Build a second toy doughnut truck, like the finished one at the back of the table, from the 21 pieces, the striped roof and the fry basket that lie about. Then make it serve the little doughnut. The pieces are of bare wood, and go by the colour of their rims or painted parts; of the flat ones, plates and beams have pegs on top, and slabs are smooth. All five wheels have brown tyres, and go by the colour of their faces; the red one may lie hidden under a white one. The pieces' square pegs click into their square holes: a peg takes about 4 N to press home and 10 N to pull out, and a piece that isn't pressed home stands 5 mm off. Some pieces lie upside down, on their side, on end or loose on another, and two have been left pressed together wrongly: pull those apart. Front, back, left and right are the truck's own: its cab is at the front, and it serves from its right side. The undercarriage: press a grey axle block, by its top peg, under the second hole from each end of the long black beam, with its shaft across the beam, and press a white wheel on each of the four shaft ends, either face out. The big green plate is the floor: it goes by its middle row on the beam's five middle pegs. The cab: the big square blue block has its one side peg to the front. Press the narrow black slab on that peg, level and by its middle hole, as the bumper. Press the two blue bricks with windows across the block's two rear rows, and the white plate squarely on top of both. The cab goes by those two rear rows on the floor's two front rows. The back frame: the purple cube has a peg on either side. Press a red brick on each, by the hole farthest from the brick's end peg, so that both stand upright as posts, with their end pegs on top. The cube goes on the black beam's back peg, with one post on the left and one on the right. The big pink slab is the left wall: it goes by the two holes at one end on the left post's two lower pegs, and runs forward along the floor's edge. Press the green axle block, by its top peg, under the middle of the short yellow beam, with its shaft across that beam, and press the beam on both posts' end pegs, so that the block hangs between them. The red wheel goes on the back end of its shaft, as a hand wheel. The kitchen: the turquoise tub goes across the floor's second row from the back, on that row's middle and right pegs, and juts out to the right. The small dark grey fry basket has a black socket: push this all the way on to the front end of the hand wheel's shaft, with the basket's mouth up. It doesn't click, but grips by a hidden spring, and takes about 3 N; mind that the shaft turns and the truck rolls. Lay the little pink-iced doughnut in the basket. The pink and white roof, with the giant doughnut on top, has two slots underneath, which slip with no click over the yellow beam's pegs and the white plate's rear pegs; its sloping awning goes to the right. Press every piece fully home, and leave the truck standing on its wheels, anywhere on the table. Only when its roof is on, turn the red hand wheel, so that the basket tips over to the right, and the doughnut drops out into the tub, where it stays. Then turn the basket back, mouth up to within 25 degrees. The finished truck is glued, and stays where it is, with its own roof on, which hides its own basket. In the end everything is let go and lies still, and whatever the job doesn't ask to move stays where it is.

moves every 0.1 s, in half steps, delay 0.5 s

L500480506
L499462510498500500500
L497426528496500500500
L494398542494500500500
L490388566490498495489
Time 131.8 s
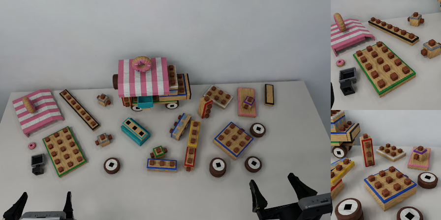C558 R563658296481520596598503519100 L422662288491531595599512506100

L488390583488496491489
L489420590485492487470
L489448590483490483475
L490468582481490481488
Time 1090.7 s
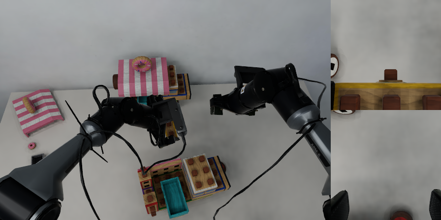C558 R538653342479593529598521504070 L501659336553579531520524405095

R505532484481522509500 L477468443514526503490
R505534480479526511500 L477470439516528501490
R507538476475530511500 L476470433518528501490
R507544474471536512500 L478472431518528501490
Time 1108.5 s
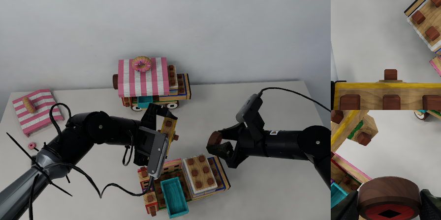C558 R524644314426560531552521583051 L500643318565571528475554420095

R468504502505488512490
R472502499503490510490
R476500499502494506490
R478496499502496504490
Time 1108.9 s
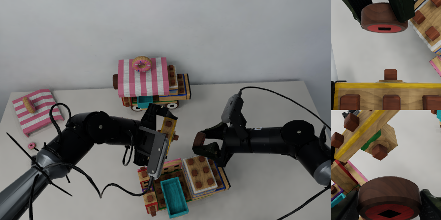C558 R516647316417551522538523590051 L500643318565571528475554420095

R480494501
R484492505
R483490509
R490490507
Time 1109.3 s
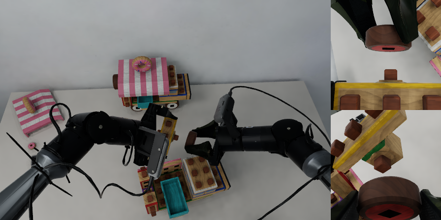C558 R512649316414548520534523591051 L500643318565571528475554420095

R494490506
R496490504
R498490504
R498492504
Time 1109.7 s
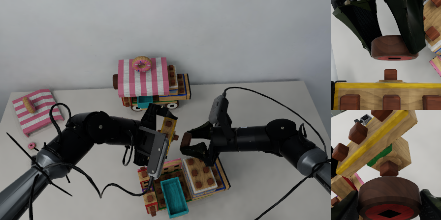C558 R509649316414548518532523592051 L500643318565571528475554420095

R498492504
R498492504
R498492504
R498492502
R498492502
R500494502
R500494500
R500494500
R500494500
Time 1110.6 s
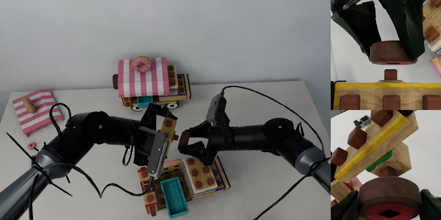C558 R508649317414547518532523592051 L500643318565571528475554420095

R500494500
R500494500
R500494500
R500494500
R500496500
R500496500
R500496500
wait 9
R506496496506498498490
R512494493510498495490
R523490483523496489490
R533492476531494484490
R542494470535494480490
R546498470535494478490
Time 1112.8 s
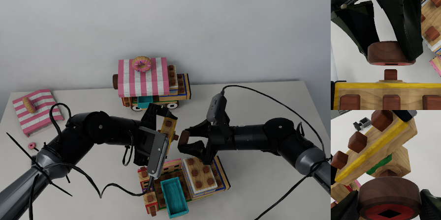C558 R508648317414547519533522592051 L500643318565571528475554420095

R548500472537496476490
R548502472537496476490
R547504474537496474490 L503494486496498496490
R547504476537498474490 L507490474493498490490
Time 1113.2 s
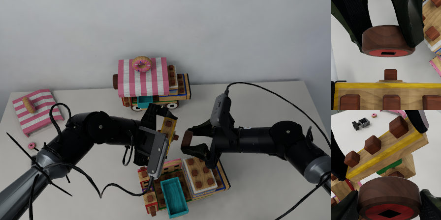C558 R512643313416548525530503595051 L500643318565571528475554420095

R547506478535498476490 L510484460487496485490
R545508480533500476490 L511480450483496481490
R539510484527500479490 L508480454483496481490
R535512488523500481490 L506484458485496485490
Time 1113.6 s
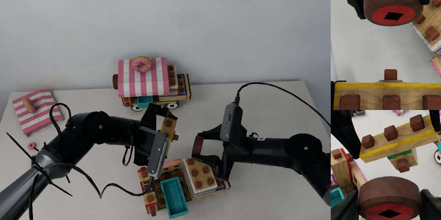C558 R518641308420550532526482595051 L501643318565571528475554420095

R528514492517500485490 L504490470488498491490
R522514495513500487490 L501496478490500495490
R498516506505502490490 L501498482494500498490
R475520517500502492490 L499498484494500498490
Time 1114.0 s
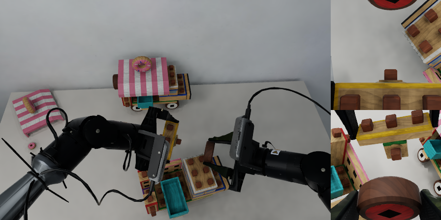C558 R524640304425552541522461589051 L502640313570567525481552417095

R459522522 L499498486494500498490
R455518524 L499498486
R459516522500504498490 L499498486
R467514518 L499498486
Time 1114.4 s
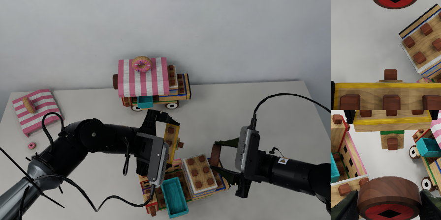C558 R527640303427552545519452585051 L503639311571566524483550415095

R481510515 L499498486
R485510513 L499498486
R485510511 L499500488
R483512511 L500500492
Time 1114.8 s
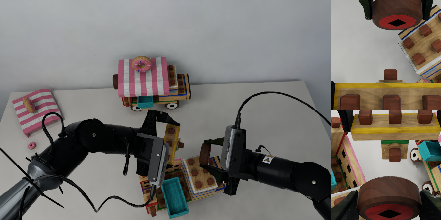C558 R519642305428553545518451586051 L503639311571566524483549415095

R483512511 L500502496
R487510511
R489510511
R487510511
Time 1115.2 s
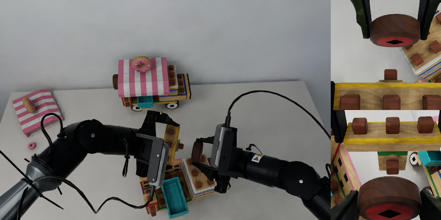C558 R515642306428552545518451585051 L503639310572566523483548414095

R491510510
R497510510
R502510508
R502510508
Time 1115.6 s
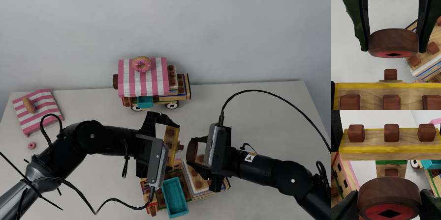C558 R513643307428553545518451585051 L503639310572566523483548414095

R502508508
R502510508
R502508508
R502508508
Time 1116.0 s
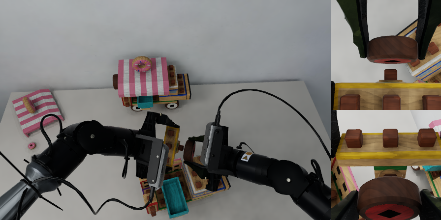C558 R512643308428553546518451585051 L503639309572566523483548414095

R502508508
R502510506
R502510506
R502508506
R502508504
R502508504
R502506504
R502506504
R502506504
R502506504
R502506504
R502506504
R500504502
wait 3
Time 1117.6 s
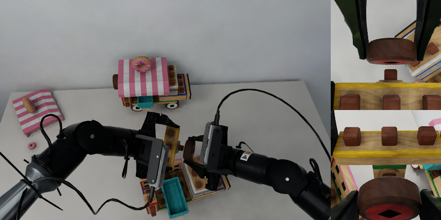C558 R512644308429553546518451585051 L503639309572566523483548414095

hold
R498502500
R496502500502498500490
R496502502
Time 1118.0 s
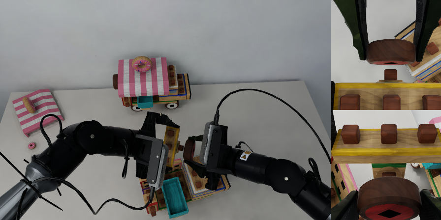C558 R512644308429553546518451585051 L503639309572566523483548414095

R496502502
R496502500
R496502498
hold
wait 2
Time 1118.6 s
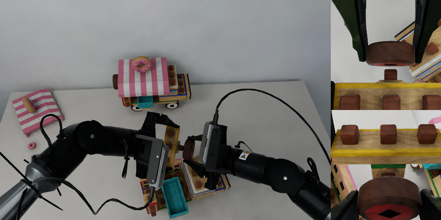C558 R511644309429553546518451585051 L503639309572566523483548414095

hold
L500498500
L502496498500500498490
L504496498498500496490
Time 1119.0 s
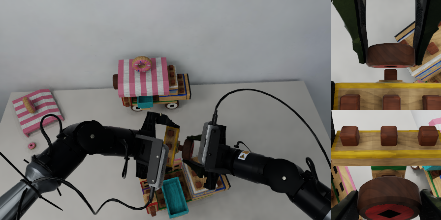C558 R511644309429553546518450585051 L503639309572566523483548414095

L504496498
L504496500498500496490
L504494500
L506494498496498496490
L506492498496498494490
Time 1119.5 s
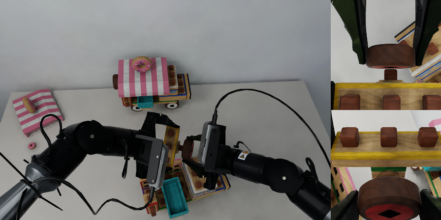C558 R511644309429553546518450585051 L503639309572565522484548414095

L500500500500500500490
hold
hold
hold
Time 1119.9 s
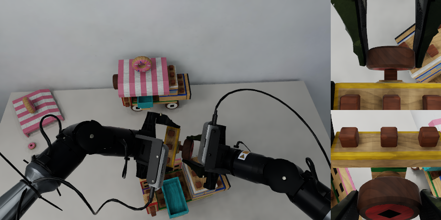C558 R511644309429553546518450585051 L503639309573565522484548414095

R496498502500500498490
R494496504500498496490
R492496506
R492492506
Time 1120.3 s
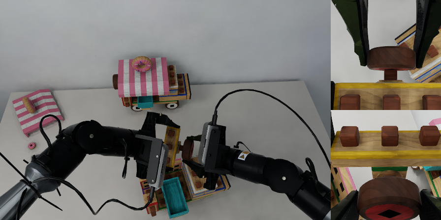C558 R511644309429553546518450585051 L503639309573565522484547413095

R488492501 L506494496498502498490
R484490501 L513490491498502496490
R482492501 L517488487498504494490
R482492499500496502490 L521484483496506492490
R480490499 L527480475495508490490
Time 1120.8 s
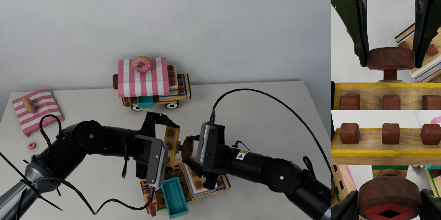C558 R511645309430555546516450585051 L503639309572565522484548413095

R478490497 L534476470495510488490
R476490495498496504490 L538472464493510488490
R474490495498494504490 L542470458493512486490
R476490495498494504490 L542470458493512486490
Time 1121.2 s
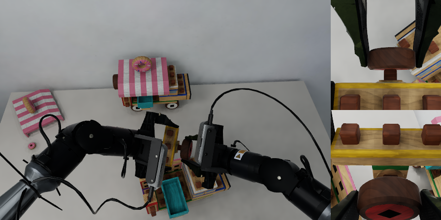C558 R510645309430555546517450585051 L502639310572566523484548414095

R476490495500494504490 L542470458493512486490
R480488495 L536476466495510490490
R482490495500496502490 L530480472496508492490
R484490495 L527484477496508492490
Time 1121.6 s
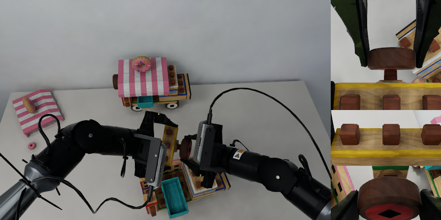C558 R510645310430555546517450585051 L502639310572566523484548414095

R486490495 L525486479496506492490
R488490495 L523486479496506492490
R488492497 L521488483498504494490
R490492497500496500490 L517492487498504494490
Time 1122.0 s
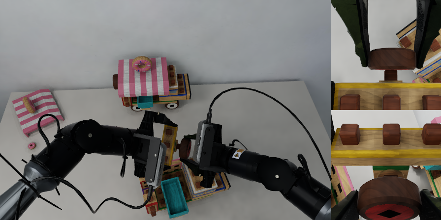C558 R509645310430555546517450585051 L502639310572566524485548414095

R492492498 L515492491498502496490
R492492498500498502490 L512494493
R492492498 L512494493
R492492498 L512494493
R492492498 L512494493
R492492498 L512494493
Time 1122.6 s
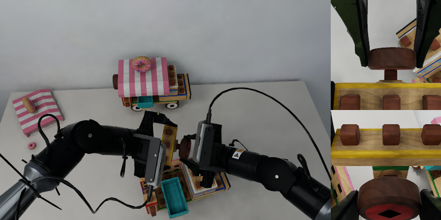C558 R509645310430555546517450585051 L501639310572566524484548414095

R492492498 L512494493
R492492498 L512494493
R492492498 L512494493
R492492498 L512494493
R498494498 L512494493
R504498498500500500490 L510494495
R510500499 L510494495
R510500499 L510496493
R508500498 L510496495
R506500496 L508496494
R506502496 L508498494
R506502496 L508498494
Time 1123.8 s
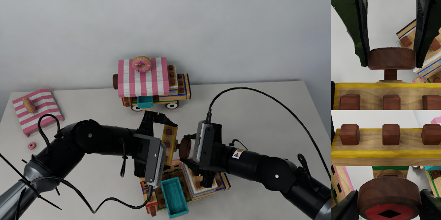C558 R509645310430555546517450585051 L502639310572566524484548414095

R504502498 L508498494
R504502498 L508498494
R504502496 L508498494
R504502498 L508498494
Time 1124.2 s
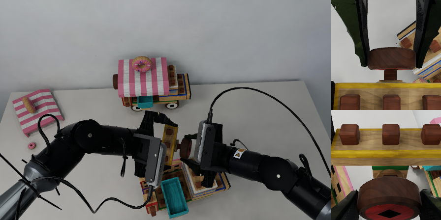C558 R510645310430554546517450585051 L502639310572565523485548414095

R504502498 L506498494
R504502498 L506498494
R504502498 L506498494
R504502498 L506498494
R504502498 L506498496
R504502498 L506498496
R504502498 L506498496
R504502498 L506498494
R504502498 L506498496
R502502498 L504500496
L504500496
L504500498
L504500498
L504500498
L504500496
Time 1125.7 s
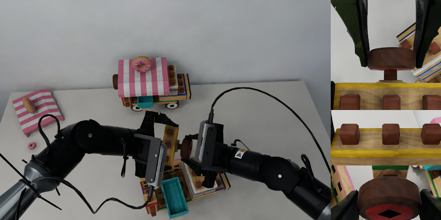C558 R510645310430555546517450585051 L502639310573565523485548414095

L504500496
L504500498
hold
hold
L502498498
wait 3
R508498498 L500500500
R516498497 L496500500
R520498493 L494500502
R520496493 L490502503
R518492493 L485504509
R512490495 L481506515506496506490
R512490495 L479508517506496506490
R514492495 L479508517506494506490
R516492493 L477508517506494506490
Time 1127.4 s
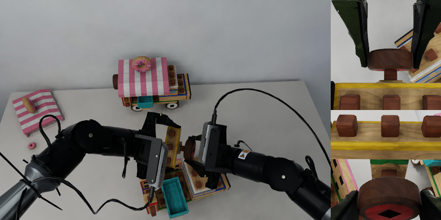C558 R513646309431556546516450585051 L504638308575563520484546413095

R510492495 L477508519506494506490
R506492496 L477508517506496506490
R502492496 L477508517504496506490
R502492498 L477508517506496506490
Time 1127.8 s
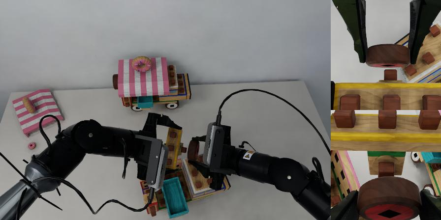C558 R515645308431556546516450585051 L504638308575563519484546413095

R502492498 L479508517506494506490
R502492498 L479508517506494506490
R500492496 L479508517504494506490
R500492498 L477508517504494506490
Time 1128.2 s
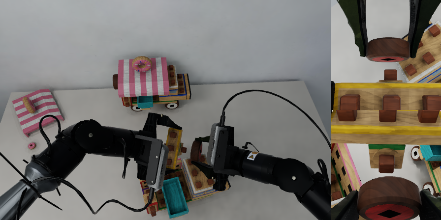C558 R516645308431556546516450585051 L504638308575563519484546413095

R500492498 L477508517504494506490
R500492498 L477508519504494506490
R500492498 L477508519504494506490
R500492498 L479508519506494506490
R500492498 L479508519506494504490
R500494498 L479506519506494504490
L477508519504494506490
L477508517504494506490
L477508517504494506490
L479508519504492506490
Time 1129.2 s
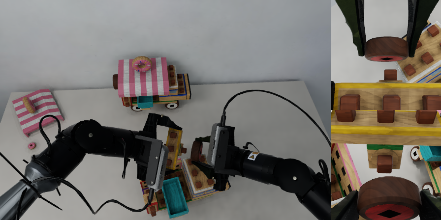C558 R516645308430555546516450585051 L504638307575563519483546413095

L479508519504492506490
L477508519504492506490
L477508519504494506490
L477508519504494506490
L477508519506494506490
L477508519506494506490
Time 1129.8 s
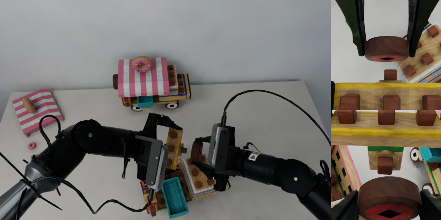C558 R516644308430555546516450585051 L504638307575563519483546413095

L477508519506494506490
L475508521510490507490
L471506524514484509490
L458502534524474509490
L448498543529466512490
L441490549538464510490
L439484551540462508490
L434488545544462506490
L430494538544464504490
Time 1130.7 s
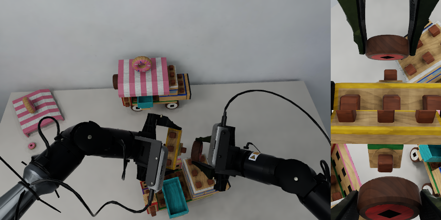C558 R516644308430555546516450585051 L503638308574563524486549414095

L429520520540470506490
L432542504534476510490
L444540499528484509490
L459500518532484500490
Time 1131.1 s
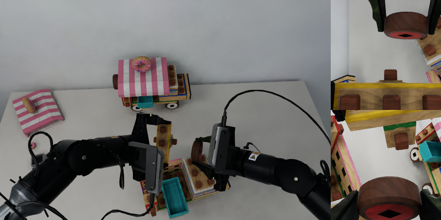C558 R516644308430555546516450585051 L497636312567559546498563422095

L472456539541484490490
L479426547549484481490
L481412547551484479490
L479438527545488484490
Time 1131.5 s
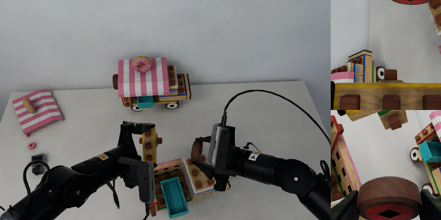C558 R516644308430555546516450585051 L488642311558554561504573432095

L476462507539490488490
R484490505496494500490 L473500485528496496490
R468480508492490502490 L473524473522502501490
R445472513486482499490 L479520475518504501490
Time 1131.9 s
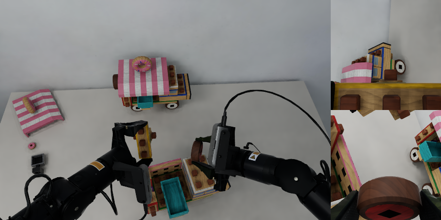C558 R516644308430555546516450585051 L486635315558537573515583446095

R433476514482478497490 L485508479520504501490
R433480512480478495490 L489494487520502497490
R440490507482480493490 L490486495516500497490
R450496505484482493490 L490484501514500499490
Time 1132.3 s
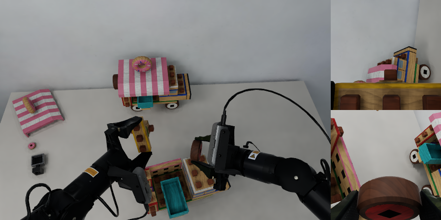C558 R514642309428554544515451586051 L484635313558525578520588457095

R458502504486486493490 L492484504512500501490
R466504502488488493490 L492486504512500501490
R476508501490492495490 L490488505512498501490
R480510499492496496490 L490488505510498501490
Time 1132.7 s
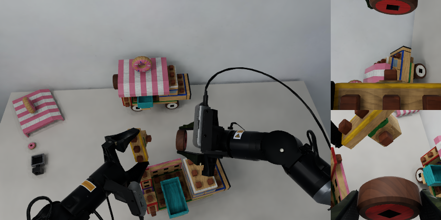C558 R504636312424558531505458591051 L483638310560522577519590460095

R480514497494496496490 L490488505510498501490
R478514497 L490488505510498501490
R478514499 L490488505510498501490
R480512499 L490488505510498501490
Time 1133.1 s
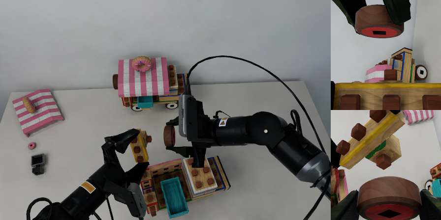C558 R499634313424561523498463593051 L483638310560521577519590460095

R482512501 L490488505510498501490
R486510503 L492490504510498501490
R490508505 L494492504508500500490
R494508508 L496496504
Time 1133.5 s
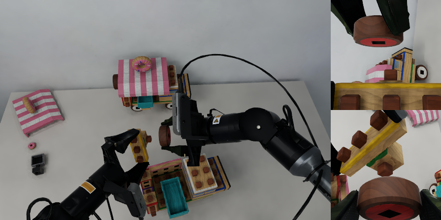C558 R496635313424562520496465594051 L483638310560521577519590461095

R496506508 L498498502
R496508506
R496506506
R496508506
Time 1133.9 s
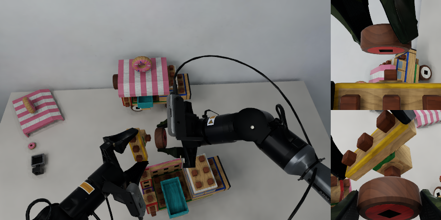C558 R494636312424562519495466594051 L483636310560518578520591463095

R496508506
R496508506
R496508506
R496506506
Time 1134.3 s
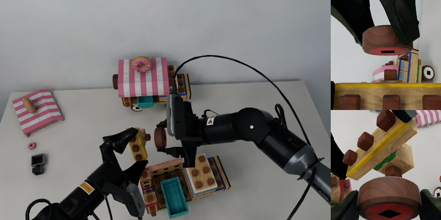C558 R494636312424562519495466594051 L483636310560518578519592465095

R498506506
R498506504
R498504502
R498504502
hold
